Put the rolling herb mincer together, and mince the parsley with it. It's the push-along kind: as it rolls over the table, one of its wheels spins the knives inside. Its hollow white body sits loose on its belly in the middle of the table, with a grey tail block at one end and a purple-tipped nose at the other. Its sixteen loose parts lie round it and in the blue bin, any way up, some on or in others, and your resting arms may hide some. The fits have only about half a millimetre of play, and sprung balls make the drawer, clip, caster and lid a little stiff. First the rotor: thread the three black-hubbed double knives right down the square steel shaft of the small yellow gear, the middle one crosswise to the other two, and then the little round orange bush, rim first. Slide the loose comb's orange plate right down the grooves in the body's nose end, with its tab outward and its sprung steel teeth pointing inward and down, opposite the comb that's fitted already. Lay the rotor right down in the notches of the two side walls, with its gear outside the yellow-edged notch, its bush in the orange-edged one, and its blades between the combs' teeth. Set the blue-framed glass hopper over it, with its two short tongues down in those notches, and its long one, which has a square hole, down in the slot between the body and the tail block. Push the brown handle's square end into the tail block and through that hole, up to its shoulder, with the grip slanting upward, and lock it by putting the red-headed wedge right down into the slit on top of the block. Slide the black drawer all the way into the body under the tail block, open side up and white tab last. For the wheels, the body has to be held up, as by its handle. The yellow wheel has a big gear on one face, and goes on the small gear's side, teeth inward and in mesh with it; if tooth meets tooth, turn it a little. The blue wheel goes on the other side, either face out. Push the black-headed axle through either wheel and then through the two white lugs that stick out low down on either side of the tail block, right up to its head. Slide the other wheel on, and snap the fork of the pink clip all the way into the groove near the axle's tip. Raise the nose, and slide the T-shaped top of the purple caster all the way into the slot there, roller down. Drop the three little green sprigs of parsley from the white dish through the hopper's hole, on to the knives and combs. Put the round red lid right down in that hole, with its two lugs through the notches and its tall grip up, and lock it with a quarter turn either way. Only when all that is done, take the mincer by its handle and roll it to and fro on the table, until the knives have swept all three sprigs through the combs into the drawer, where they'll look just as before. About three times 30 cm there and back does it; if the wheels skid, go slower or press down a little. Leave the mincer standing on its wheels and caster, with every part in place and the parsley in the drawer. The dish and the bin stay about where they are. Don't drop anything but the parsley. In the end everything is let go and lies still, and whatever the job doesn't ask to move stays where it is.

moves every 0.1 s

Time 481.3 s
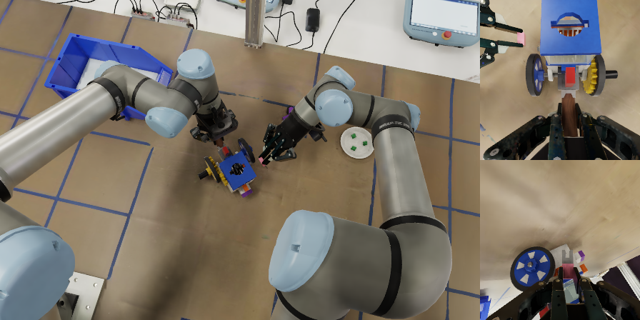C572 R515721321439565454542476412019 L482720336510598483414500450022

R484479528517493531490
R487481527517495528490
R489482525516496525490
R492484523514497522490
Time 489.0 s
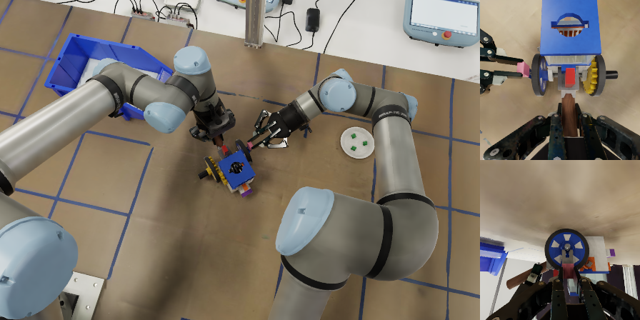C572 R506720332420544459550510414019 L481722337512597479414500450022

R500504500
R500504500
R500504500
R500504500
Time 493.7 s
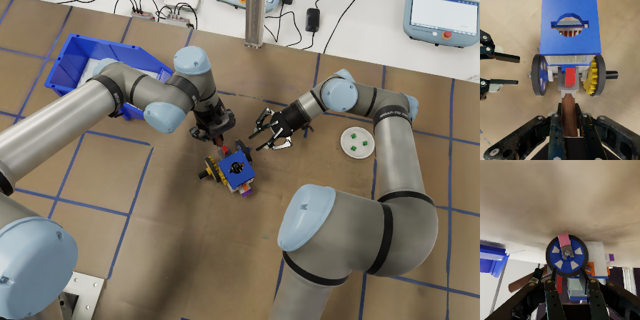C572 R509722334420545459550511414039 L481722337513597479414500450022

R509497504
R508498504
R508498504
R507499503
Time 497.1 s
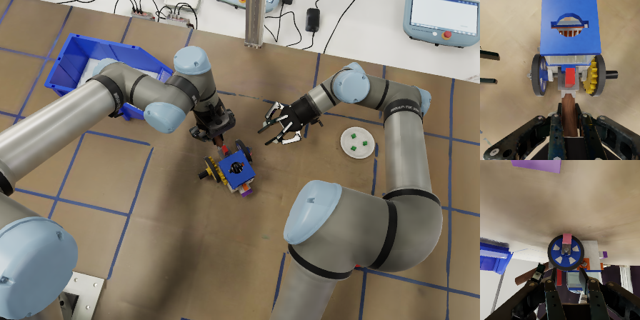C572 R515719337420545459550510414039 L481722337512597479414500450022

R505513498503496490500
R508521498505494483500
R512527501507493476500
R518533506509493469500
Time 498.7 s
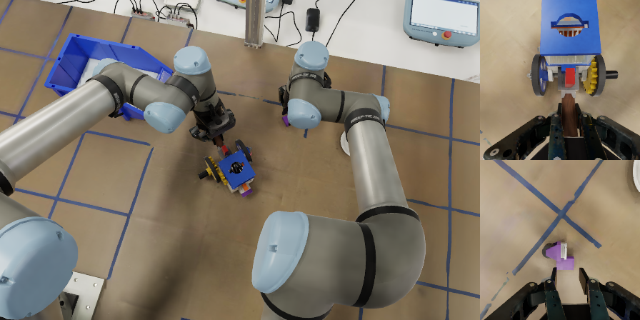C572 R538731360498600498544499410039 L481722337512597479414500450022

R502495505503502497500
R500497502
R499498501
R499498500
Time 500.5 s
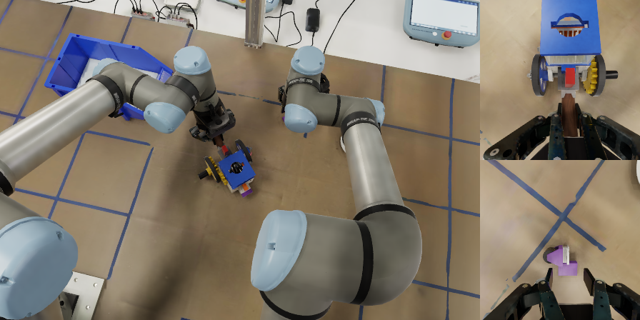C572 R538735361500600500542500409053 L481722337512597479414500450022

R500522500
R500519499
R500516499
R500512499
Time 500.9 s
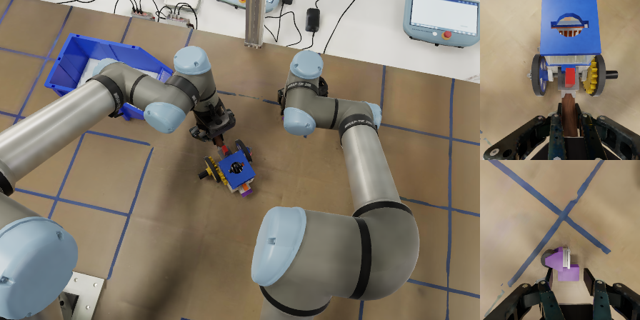C572 R538739361500600500542500409053 L481722337512597479414500450022

R500510500
R500509500
R500507500500500500460
R500505500500500500460
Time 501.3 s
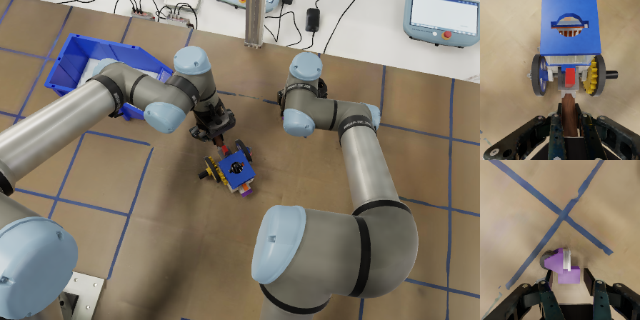C572 R538741361500600500542501409053 L481722337512597479414500450022

R500504500500500500460
R500503499
R500503499499500500470
R500503499499500500474
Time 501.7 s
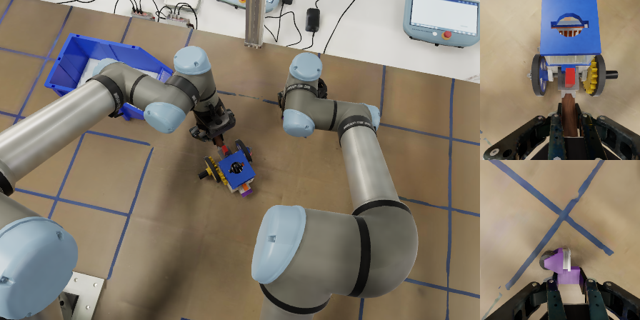C572 R538741361500600501542501409034 L481722337512597479414500450022

R500503499499500500474
R500503499499500500474
R500503499
R500503499
R500503499
R500503499
R500500499
R500498499
R500492499
R500486499
R500480500
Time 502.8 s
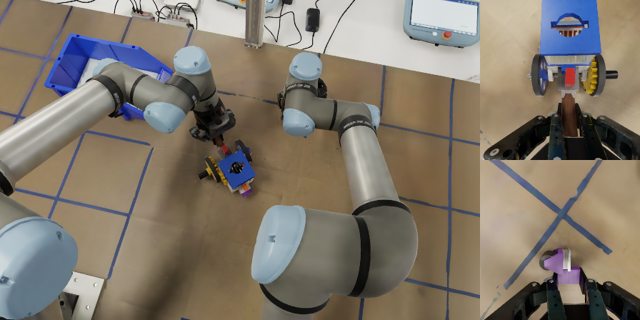C572 R538740360499600499542500409034 L481722337512597479414500450022

R501476502
R501473502
R501473502
R501472502
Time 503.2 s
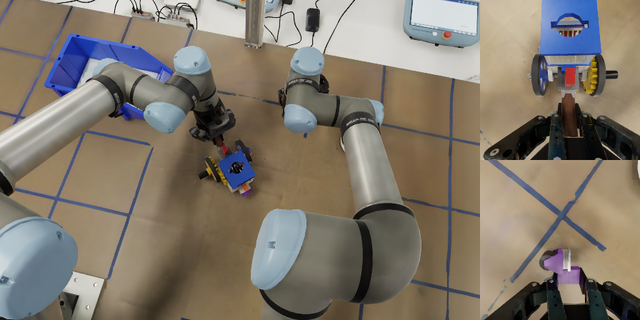C572 R538735360500600499542500409034 L481722337512597479414500450022

R501473501
R501479501
R501485501
R500490501
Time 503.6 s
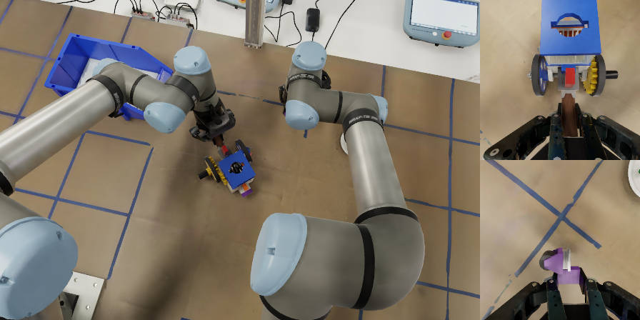C572 R538730360500600499542500409034 L481722337512597479414500450022

R501493502
R501495502
R500498501
R500499501
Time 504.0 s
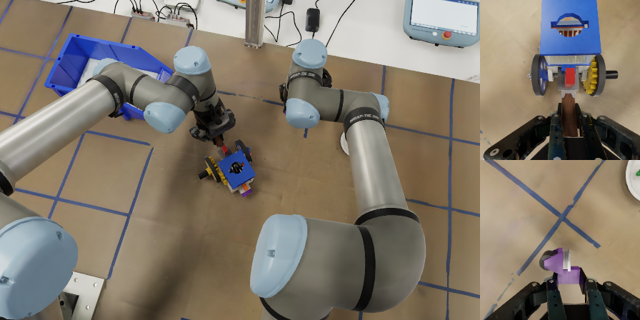C572 R538729360500600500542500409034 L481722337512597479414500450022

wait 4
L500504501495500497490
L499507502490500495490
L498510503485500492490
L498512504482500490490
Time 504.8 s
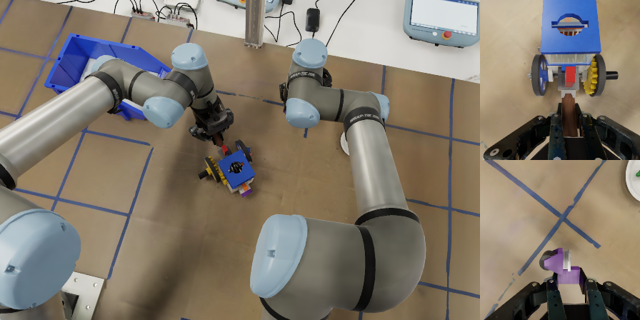C572 R538728361500600500542500409034 L481723337516595472414500450022

L497513504481500489490
L497513504481500489490
L498511503485500491490
L498510503486500492490
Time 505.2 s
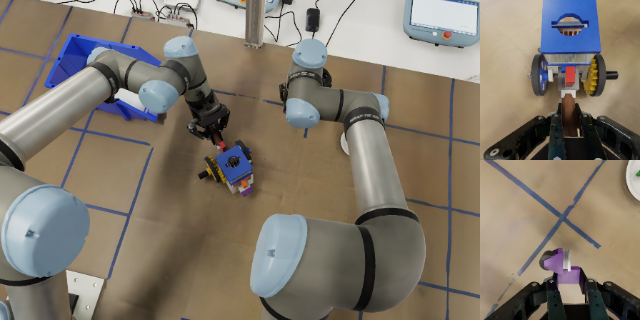C572 R538729361500600500542500409034 L481726338524588458414500450022

L498510503487500492490
L498509503487500493490
L500507503490503495490
L502505503493506496490
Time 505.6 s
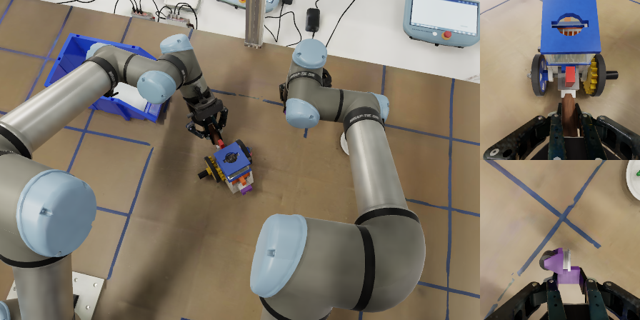C572 R538729361500600500542500409034 L480728339529582450413500450022

L504503503496508498490
L505502502498509499490
L506501502499509500490
L506500501500509500490
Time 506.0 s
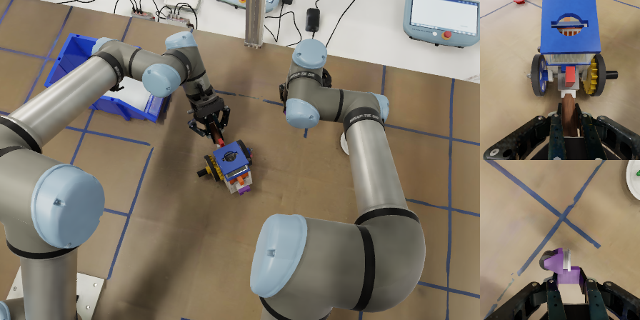C572 R538729361500600500542500409034 L481729339526580446410500456022

L505500501500508500490
L505500501500508500490
L504500501500507500490
L504500501500507500490
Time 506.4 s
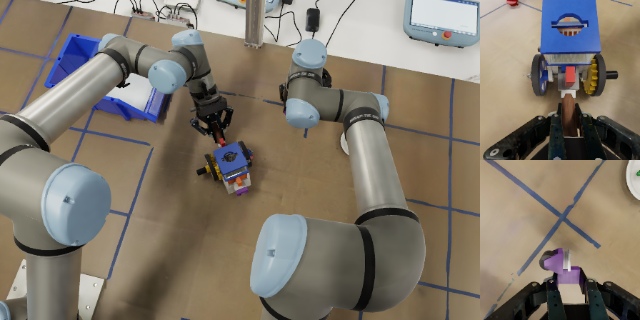C572 R538729361500600500542500409034 L483729340523580444407500462022

L503500501500506500490
L503500501500506500490
L503501501500505500490
L503501501500506500490
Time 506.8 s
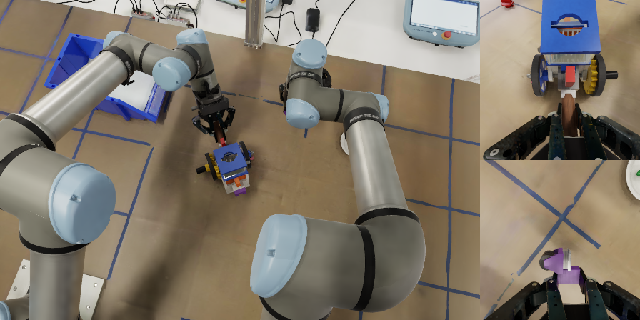C572 R538729361500600500542500409034 L483729340520580443406500467022

L504501501500506500490
L504501501500506500490
L504500501500506500490
L504500501500506500490
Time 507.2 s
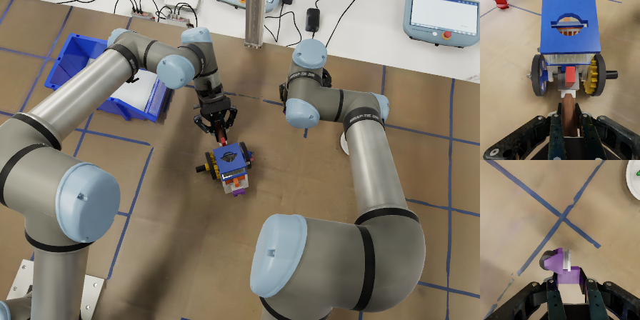C572 R538729361500600500542500409034 L484729340517580442404500471022

L503500501500505500490
L502500500500504500490
hold
hold
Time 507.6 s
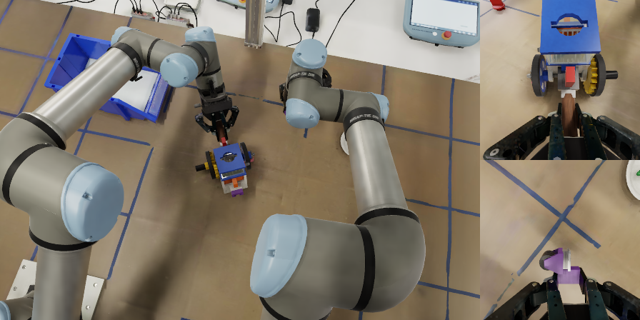C572 R538729361500600500542500409034 L485729341515580442403500475022

hold
hold
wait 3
R503499494499499498490
R511496479495498494490
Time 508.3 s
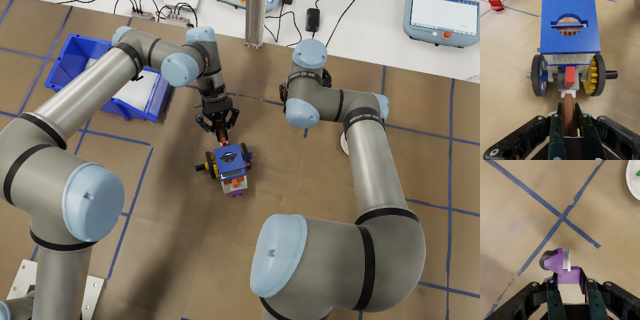C572 R538729360500600500542500409034 L485729340515580442403500476022

R522491455489496489490
R534483426482494482490
R546472399476490476490
R556460377470487471490
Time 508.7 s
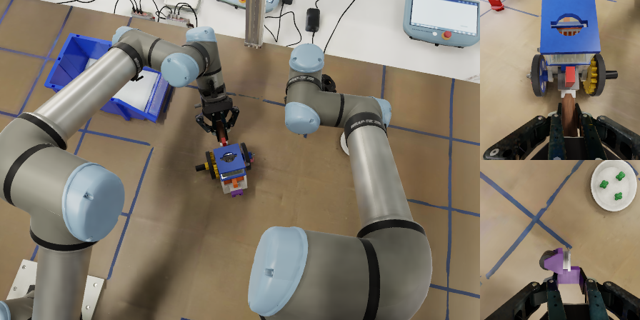C572 R546725345514598487545482412034 L485729340515580442403500475022

R546465400475488477490
R550455391472486475490
R553446387470483474490
R542455410476486479490
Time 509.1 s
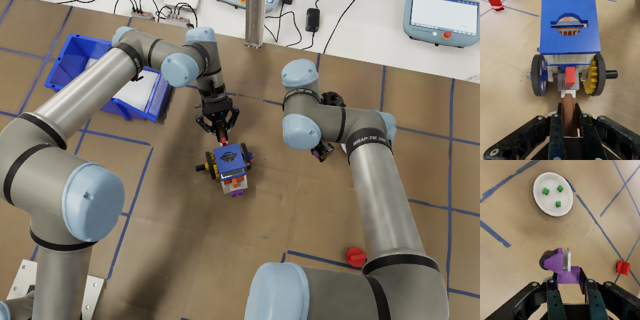C572 R558715319536588468547453425034 L485729340515580442403500475022

R544447406473484478490
R543443409473482478490
R543441412472481479490
R538444422474482481490
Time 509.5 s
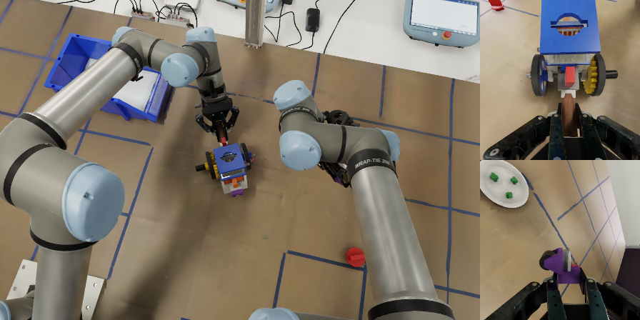C572 R569702297556571457546430445034 L485729340515580442403500475022

R529455441479485485490
R519470462486490490490
R511482478492494494490
R505491489496497497490
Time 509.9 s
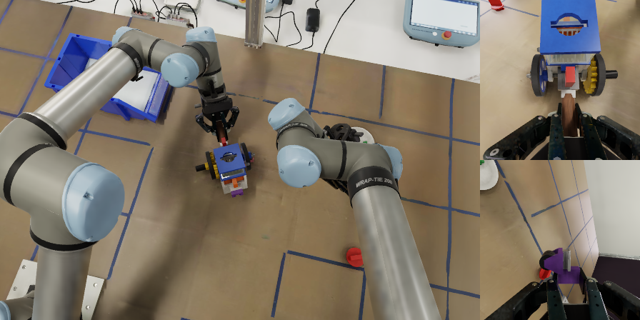C572 R575693285567558455543419460034 L485729340515580442403500475022

R502496494498499499490
R501499497
hold
hold
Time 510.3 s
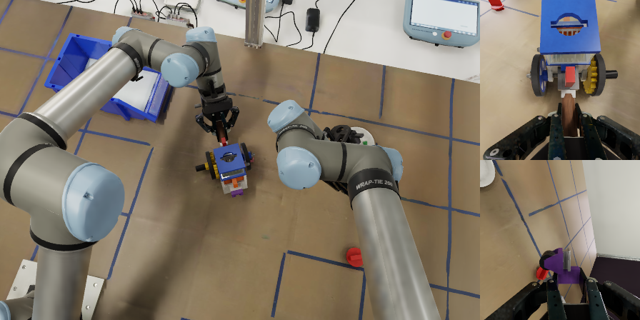C572 R575692284568557454543418461034 L485729340515580442403500475022

R493502496497498498490
R475507487491492494490
R450512474484483487490
R426516461476472479490
R408517451471460471490
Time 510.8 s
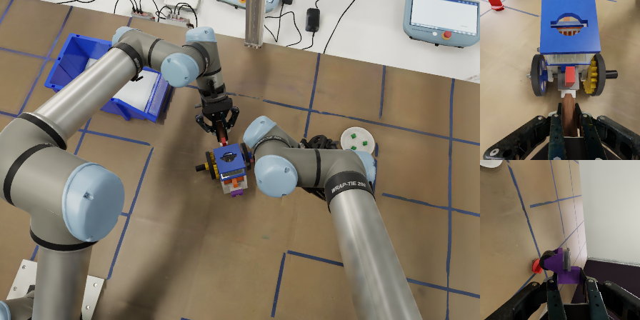C572 R565695279578545457538411476034 L485729340515580442403500475022

R398515446469449466490
R397513446471440465490
R403512451474438467490
R416511458478442472490
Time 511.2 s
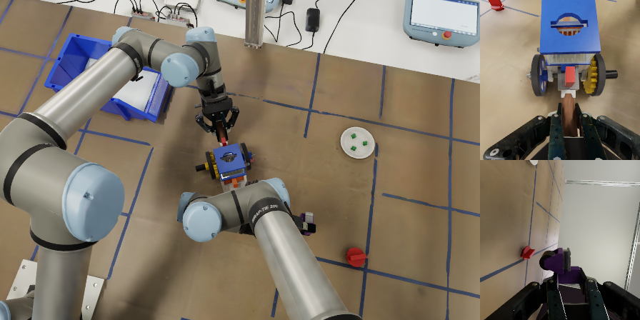C572 R541698266599512491513402512034 L485729340515580442403500475022

R435510469484453480490
R457508479490468487490
R474505488494481493490
R487503494497490496490
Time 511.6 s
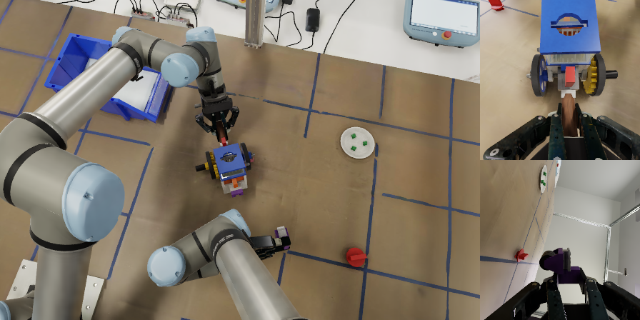C572 R528699260598500521494403524034 L485729340515580442403500475022

R493502497499495498490
R497502499
R498501499
hold
